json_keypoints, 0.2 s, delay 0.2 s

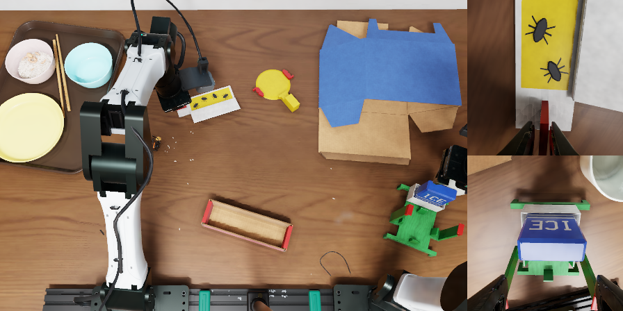R 220 -370 161, -2 1 -100, -38 -93 0, 57. L 463 190 31, 4 -12 -99, -94 -35 1, 10. Camera 18 52 908, 33 1 -94, 0 -100 -1
{"right": {"points": [222.9, -370.7, 281.4, 234.4, -334.2, 161.3, 205.5, -405.7, 161.5]}, "left": {"points": [459.0, 204.7, 149.9, 449.3, 184.7, 31.1, 477.5, 195.2, 30.8]}}

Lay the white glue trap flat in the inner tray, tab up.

{"right": {"points": [222.8, -370.7, 281.3, 240.1, -320.1, 161.1, 199.5, -420.1, 161.6]}, "left": {"points": [459.2, 202.3, 151.0, 453.5, 184.1, 32.1, 472.3, 190.9, 31.8]}}
